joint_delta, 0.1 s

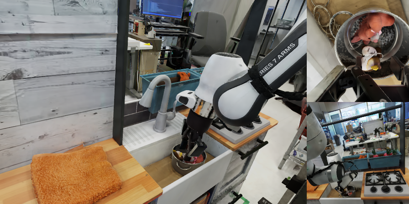R joints -26 76 19 -85 -39 160 -49, 639 -48 85, 9 8 -99, -89 45 -4, 51. Camera 314 394 519, 69 -57 -44, -58 -80 13

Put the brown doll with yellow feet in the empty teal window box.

R514531494540498504500501
